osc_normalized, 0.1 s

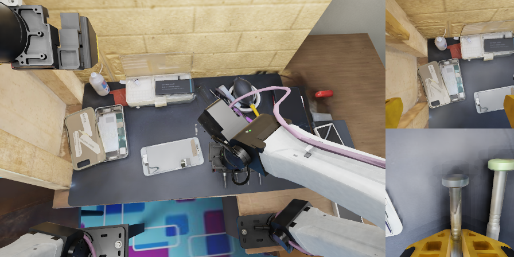R 170 -120 20, 11 1 -99, -7 -100 -2, 9. L 279 171 319, 49 0 -87, -2 -100 -1, 94. Camera 52 -4 570, 36 -7 -93, -8 -100 4

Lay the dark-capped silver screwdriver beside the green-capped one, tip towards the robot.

[0.011, -0.004, 0.001, 0.000, 0.000, 0.000, 0.53, 0.000, 0.000, 0.000, 0.000, 0.000, 0.000, -1.00]
